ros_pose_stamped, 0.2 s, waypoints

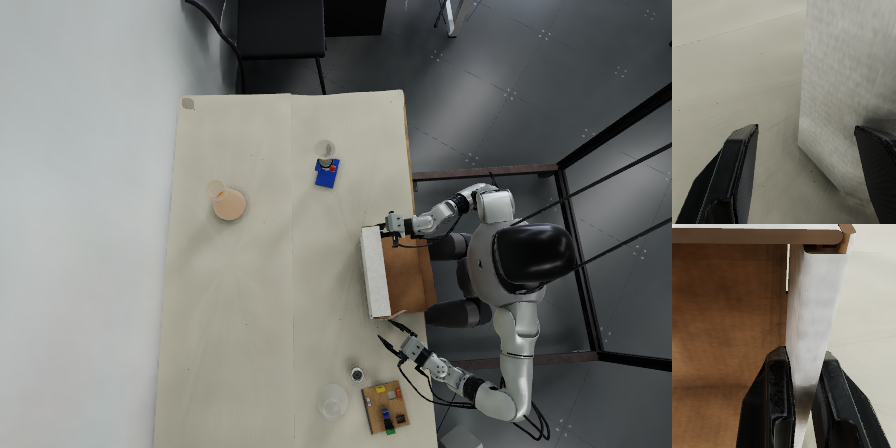R 289 -153 65, 95 -2 -31, -2 -100 1, 9. L 279 134 65, 69 -68 -25, -70 -72 1, 47. Camera 417 89 1143, -2 -25 -97, -100 10 0
right_pose: {position: {x: 0.2894, y: -0.1529, z: 0.0648}, orientation: {x: 0.808, y: -0.005, z: 0.589, w: 0.008}}
right_gripper: {position: 0.0088}
left_pose: {position: {x: 0.2786, y: 0.1336, z: 0.0651}, orientation: {x: 0.733, y: -0.294, z: 0.566, w: 0.235}}
left_gripper: {position: 0.0471}

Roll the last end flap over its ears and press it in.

right_pose: {position: {x: 0.2893, y: -0.1511, z: 0.0644}, orientation: {x: 0.806, y: -0.004, z: 0.592, w: 0.003}}
right_gripper: {position: 0.0000}
left_pose: {position: {x: 0.2702, y: 0.0963, z: 0.0673}, orientation: {x: 0.723, y: -0.309, z: 0.562, w: 0.257}}
left_gripper: {position: 0.0534}
